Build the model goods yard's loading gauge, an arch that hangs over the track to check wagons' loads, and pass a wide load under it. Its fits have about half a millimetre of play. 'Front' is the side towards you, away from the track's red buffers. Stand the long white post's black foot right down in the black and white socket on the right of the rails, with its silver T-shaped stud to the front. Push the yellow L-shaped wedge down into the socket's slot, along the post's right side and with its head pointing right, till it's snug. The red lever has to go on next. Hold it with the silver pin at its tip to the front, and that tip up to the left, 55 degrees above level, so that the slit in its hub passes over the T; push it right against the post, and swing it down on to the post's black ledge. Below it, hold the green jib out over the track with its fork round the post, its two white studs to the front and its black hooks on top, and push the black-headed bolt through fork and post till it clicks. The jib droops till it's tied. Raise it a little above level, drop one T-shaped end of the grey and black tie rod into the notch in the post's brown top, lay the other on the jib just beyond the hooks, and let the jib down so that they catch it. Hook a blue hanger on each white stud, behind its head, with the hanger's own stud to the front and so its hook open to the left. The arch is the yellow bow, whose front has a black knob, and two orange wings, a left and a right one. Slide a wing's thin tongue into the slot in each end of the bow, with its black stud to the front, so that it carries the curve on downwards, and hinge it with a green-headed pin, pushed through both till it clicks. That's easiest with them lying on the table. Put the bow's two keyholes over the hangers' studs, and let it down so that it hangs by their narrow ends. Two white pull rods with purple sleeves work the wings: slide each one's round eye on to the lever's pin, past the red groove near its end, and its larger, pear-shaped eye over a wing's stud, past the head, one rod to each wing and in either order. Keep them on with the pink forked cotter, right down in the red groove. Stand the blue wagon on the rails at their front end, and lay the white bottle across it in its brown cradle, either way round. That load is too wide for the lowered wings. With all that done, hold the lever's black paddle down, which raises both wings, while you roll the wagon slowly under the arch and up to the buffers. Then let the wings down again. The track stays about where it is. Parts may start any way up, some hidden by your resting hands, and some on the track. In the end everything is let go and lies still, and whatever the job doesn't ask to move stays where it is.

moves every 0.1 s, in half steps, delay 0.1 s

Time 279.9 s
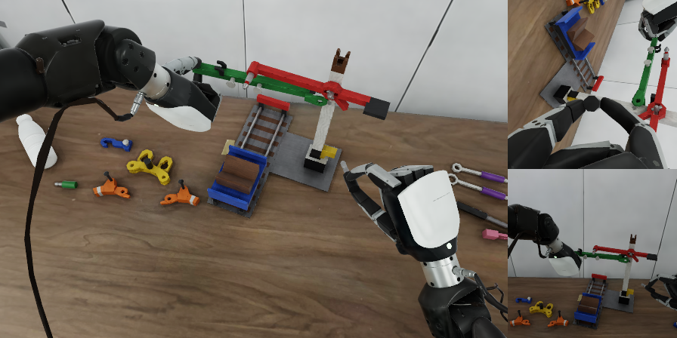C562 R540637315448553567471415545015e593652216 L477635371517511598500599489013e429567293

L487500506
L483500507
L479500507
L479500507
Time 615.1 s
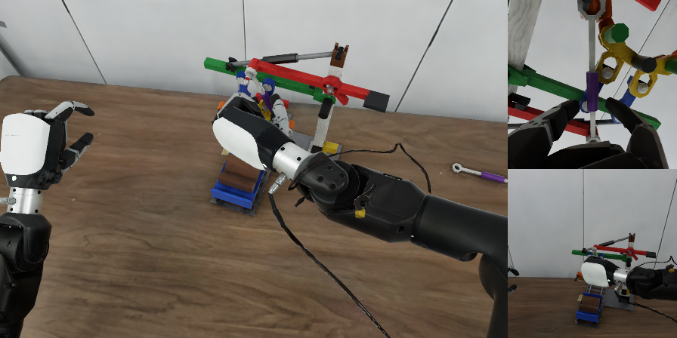C562 R503636354526502597413545522028e573605275 L426647352555558560516422561031e398669242

R488504461
R491504463
R510506460496506503500
R532506457495512509500
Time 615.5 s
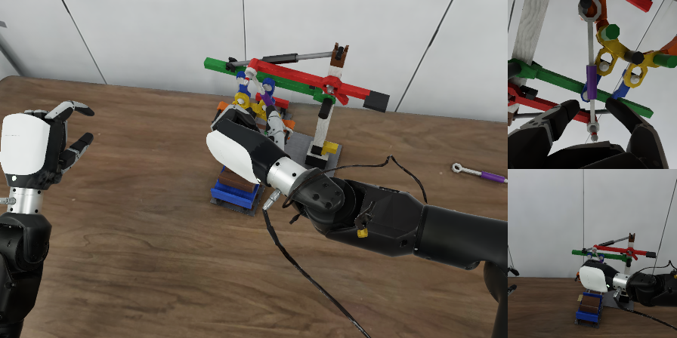C562 R502636346528502596413543524028e576606273 L426647352555558560516422561031e398669242

R547508451494518515500
R555508446493522519500
R540508454494516517500
R540508454494514517500
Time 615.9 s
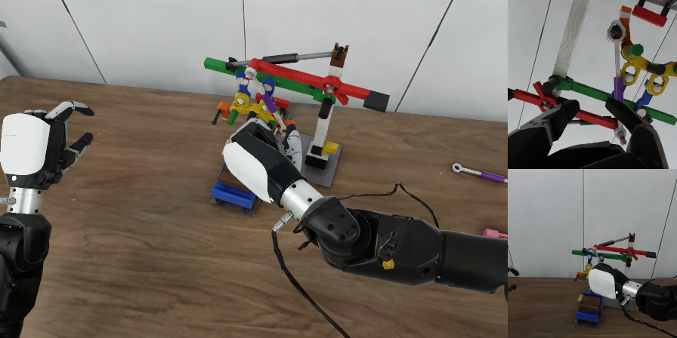C562 R511636338539509592413536534028e582609269 L426647352555558560516422561031e398669242

R547506449493518521500
R542506456492518517500
R546510455493518519500
R554510454493522523500e532542457
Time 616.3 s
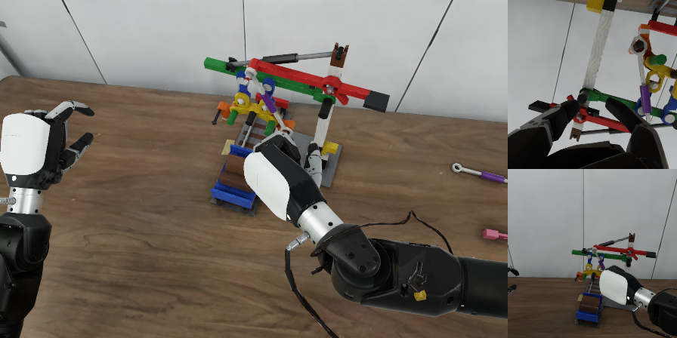C562 R519636330549517586414526544028e587613263 L426647352555558560516422561031e398669242

R543512465494516517500e525540462
R547518475492518517500
R560520479491524523500
R572522483492528527500
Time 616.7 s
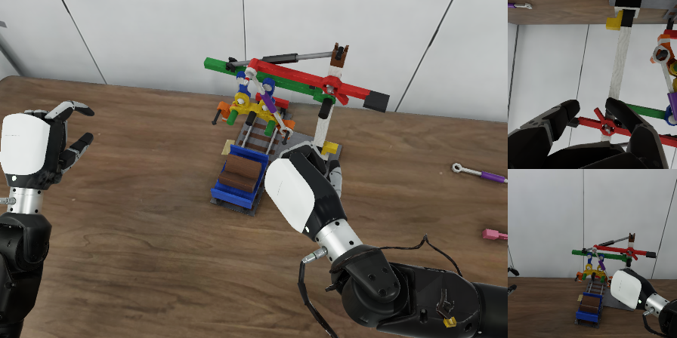C562 R528638326556526579417518553028e591619257 L426647352555558560516422561031e398669242

R575526489490528528500e526554442
R576530491490528528500e521562438
R578530493492528529500
R576534493490528528500
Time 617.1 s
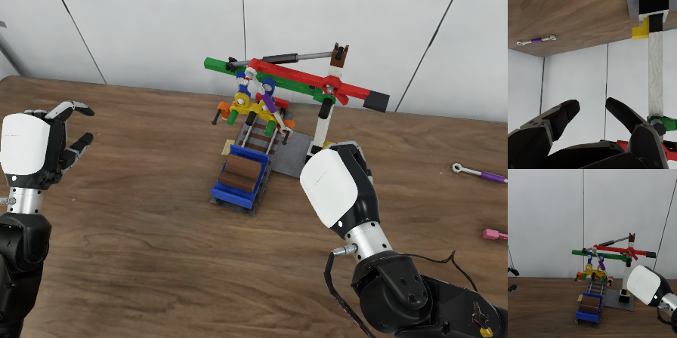C562 R541640325563541566426505567028e596627248 L426647352555558560516422561031e398669242

R576528495492528527500e511542448
R574524495494526527500e506548447
R574528495492528529500
R572532494490528530500
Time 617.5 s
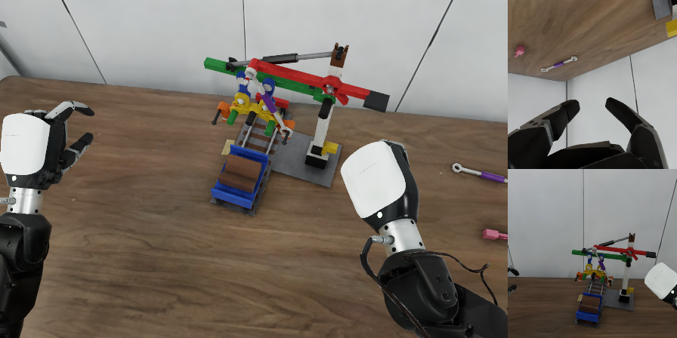C562 R556645324564557552440496580028e598633240 L426647352555558560516422561031e398669242

R574526495494528529500e498538458
R576520497496526527500e494544456
R572526496494526529500
R570530494494526529500
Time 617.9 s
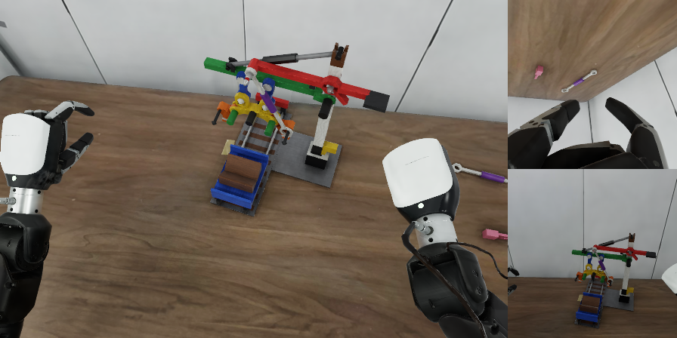C562 R571649324559572537457490589028e598639233 L426647352555558560516422561031e398669242

R570524496494526529500
R572520498496528529500e483536478
R577518501498528527500e475544483
R572528506496528531500
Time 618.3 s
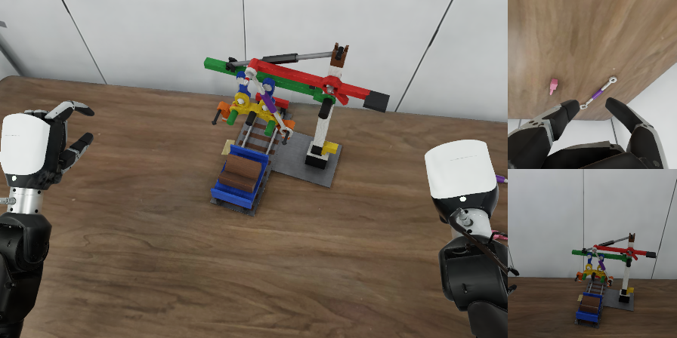C562 R585653324549584525476486596028e597643229 L426647352555558560516422561031e398669242

R570534510494526531500
R544518510499516518500
R543514518498514514500e468528519
R547522532499516520500e460528532
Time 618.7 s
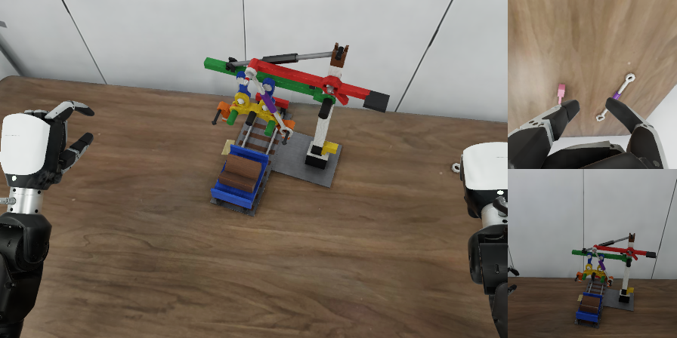C562 R598659325537592515493487599028e594647229 L426647352555558560516422561031e398669242

R543524530499518522500
R543524534499516520500
R546520542501516520500
R546520540501516518500e476494546
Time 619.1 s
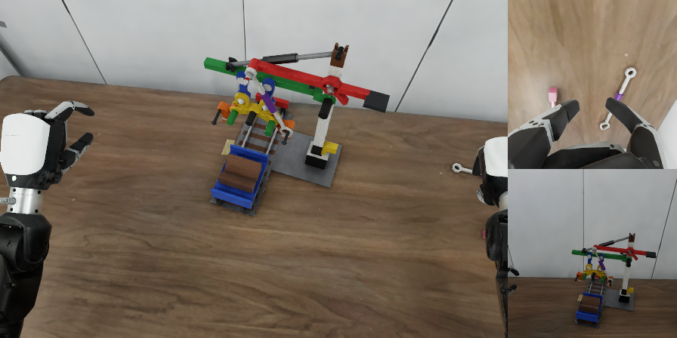C562 R606664330526596510505489599028e589649234 L426647352555558560516422561031e398669242

R546522542499518520500e475490552
R545524546499518524500
R543520542501516520500
R538518537502512516500
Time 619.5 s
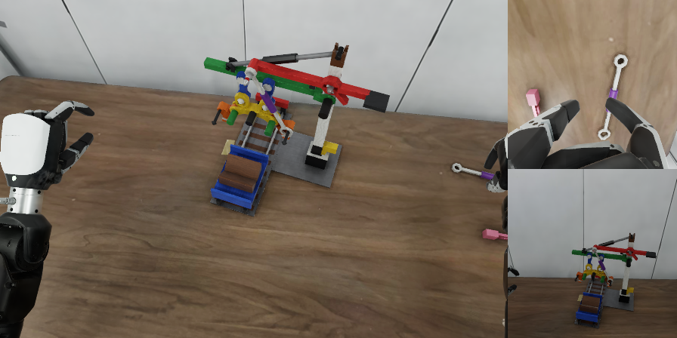C562 R616671336514599506519492598028e586646243 L426647352555558560516422561031e398669242

R527520530502510512500
R520520523499508510500
R513516520499506508500
R509506517501504506500
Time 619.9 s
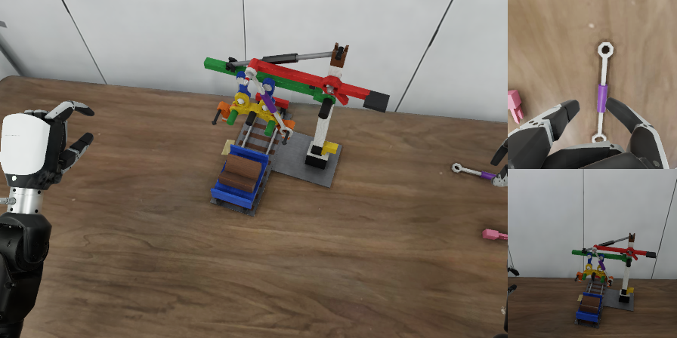C562 R623676341506600504527494596028e585641250 L426647352555558560516422561031e398669242

R504506514
R502508512
R501512510503500504500
R501512508
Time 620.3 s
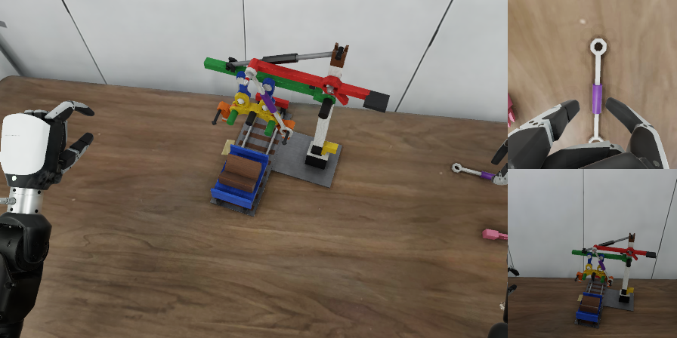C562 R624678342504600504528494596028e584639252 L426647352555558560516422561031e398669242

R501512508
R499510508500500502500
R497506507
R497498507
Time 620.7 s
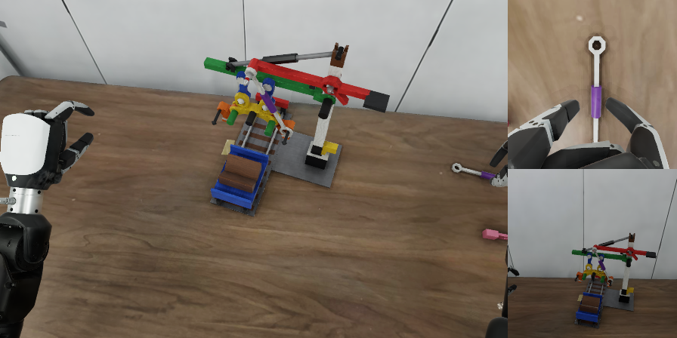C562 R625681342503600504529495595028e583638254 L426647352555558560516422561031e398669242

R497494507
R497496507
R497496507
R497496505
R497498505
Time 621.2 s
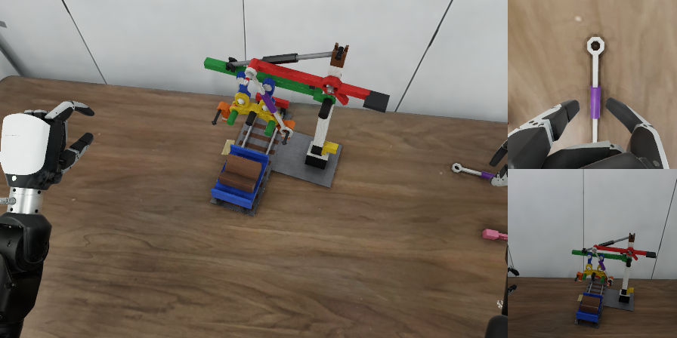C562 R625680343503600504529495595028e583638254 L426647352555558560516422561031e398669242

hold
hold
hold
hold
